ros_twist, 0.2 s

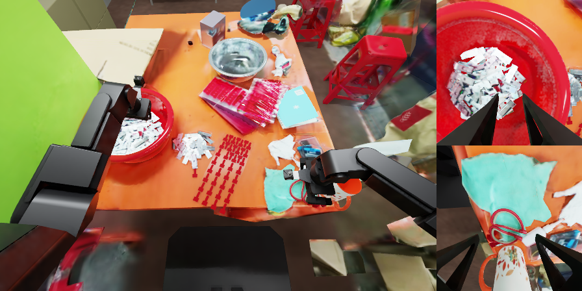R 388 -263 63, 0 0 -100, 100 -6 0, 99. L 638 310 129, 30 0 -95, -15 -99 -5, 41. Base. Camera 217 26 642, 49 1 -87, 0 -100 -1

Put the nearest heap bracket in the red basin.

right_twist: {linear: {x: 0.000, y: 0.000, z: 0.000}, angular: {x: 0.00, y: 0.00, z: 0.00}}
right_gripper: {position: 0.099}
left_twist: {linear: {x: -0.115, y: -0.068, z: 0.119}, angular: {x: 0.04, y: -0.34, z: 0.23}}
left_gripper: {position: 0.042}
cmd_vel: {linear: {x: 0.000, y: 0.000}, angular: {z: 0.00}}
